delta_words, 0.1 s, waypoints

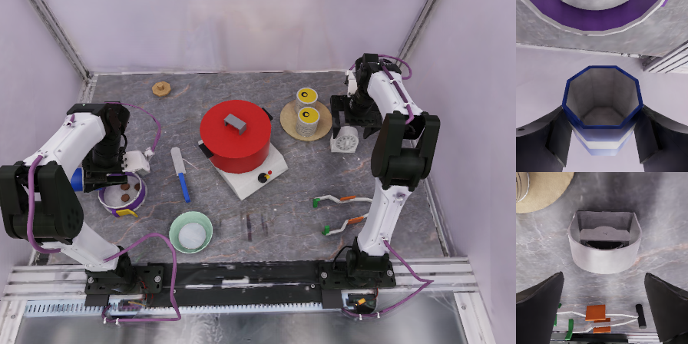R 293 807 565, -2 99 16, 100 2 -2, 87. L -442 766 381, -38 91 -15, 30 -3 -95, 60. Camera 903, 1 88 47, 100 -1 0

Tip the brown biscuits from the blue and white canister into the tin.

R away 1 tipaway 0 open 1 L right 70 down 10 away 60 tipaway 12 tipright 24 close 41
